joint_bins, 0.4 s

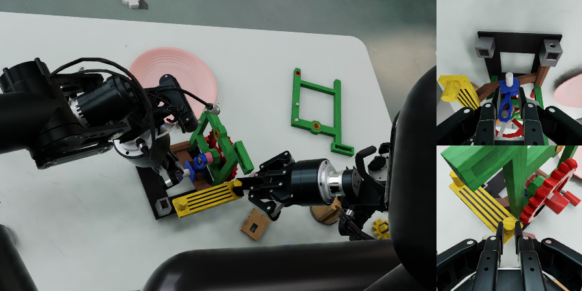R joints 59 -49 -4 114 73 -18 6, 291 -97 107, 28 59 -76, 86 -50 -8, 16. L joints -73 23 5 -84 107 -32 -16, 341 22 97, 6 -51 -86, 96 25 -8, 28. Camera 3 203 857, 42 -30 -85, -15 -95 27

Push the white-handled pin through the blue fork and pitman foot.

121 128 124 130 115 138 135 97 128 128 128 128 128 128 128 86
